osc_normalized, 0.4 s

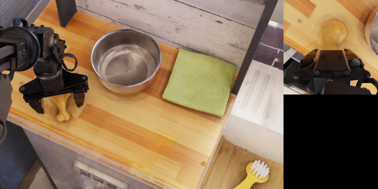R 241 93 31, 1 1 -100, 60 -80 0, 51. Camera 21 -158 607, 44 21 -88, 43 -90 0

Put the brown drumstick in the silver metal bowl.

[0.001, -0.002, -0.073, 0.000, 0.000, 0.000, -0.99]
